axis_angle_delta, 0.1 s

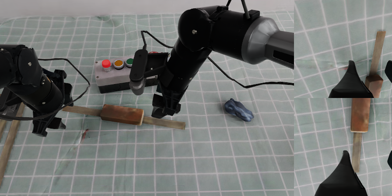R 340 11 95, 5 32 -95, 98 -20 -1, 61. L 335 231 64, 20 -4 -98, 96 -20 21, 48. Camera 30 31 517, 60 2 -80, -2 -100 -3

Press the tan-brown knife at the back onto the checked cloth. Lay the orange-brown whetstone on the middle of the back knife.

right position: -0.3 -0.9 0.1; rotation: -0.91 0.39 -0.15 0.4; gripper: 6.2
left position: -1.1 0.5 1.6; rotation: 0.00 -0.99 -0.15 0.6; gripper: 5.0
